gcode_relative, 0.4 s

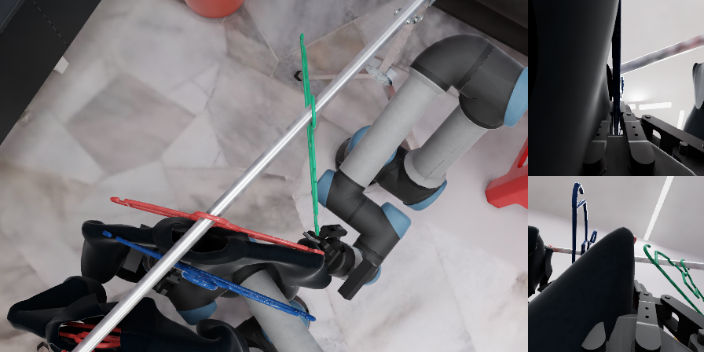R 52 94 606, 53 13 84, -20 -94 27, 36. L 230 230 712, -30 -5 95, -10 99 3, 8. Camera 83 202 1869, 8 -15 -99, -89 -46 0

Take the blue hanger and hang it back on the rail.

T1 G91 G1 X2.2 Y66.4 Z49.3 A-7.1 B2.4 C11.5 S35.9
T2 G91 G1 X0.0 Y0.0 Z0.0 A0.0 B0.0 C0.0 S0.0
